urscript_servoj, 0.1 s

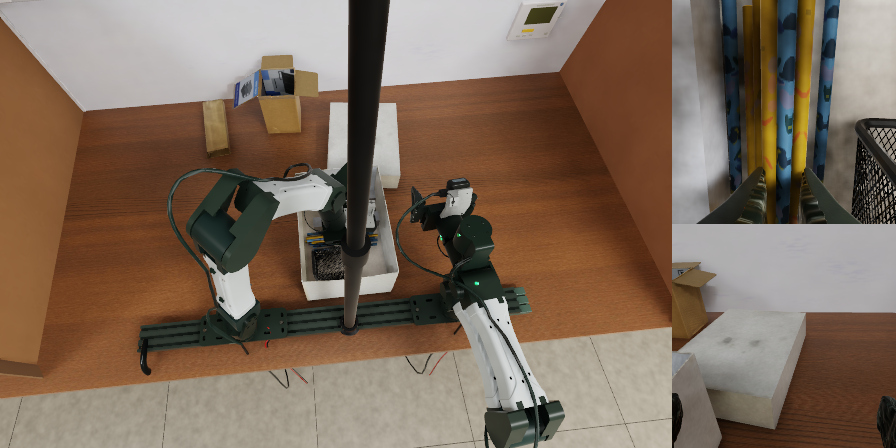R joints 6 0 0 -5 0 4, 240 -217 188, 99 12 -8, 12 -99 -5, 93. L joints -47 103 59 -39 6 42, 213 -1 39, 1 -16 -99, -100 -2 0, 19. Camera -190 34 890, 46 -3 -89, -9 -100 -2
servoj([0.1116, 0.0054, -0.0016, -0.0862, -0.0072, 0.0611]) # right
rq_move(0) # right
servoj([-0.8133, 1.7996, 1.0273, -0.6828, 0.1130, 0.7406]) # left
rq_move(203) # left

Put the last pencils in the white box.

rq_move(108) # right
rq_move(162) # left
